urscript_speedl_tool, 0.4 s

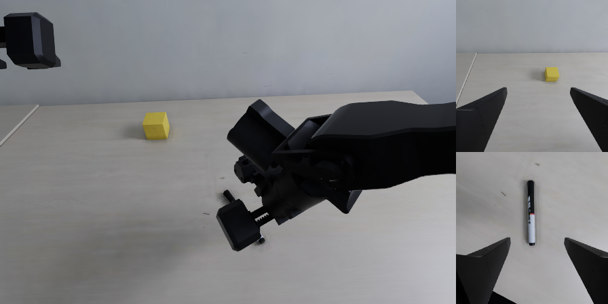R 58 369 218, -17 94 31, 87 0 50, 75. L -324 147 360, 0 66 76, 100 -1 1, 86. Camera 456, -2 70 71, 100 2 0

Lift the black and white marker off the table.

speedl(in_tool([-0.003, -0.007, 0.039, 0.00, 0.00, -0.01]), a=5) # right
rq_move(61) # right
speedl(in_tool([0.000, 0.000, 0.000, 0.00, 0.00, 0.00]), a=5) # left
rq_move(0) # left
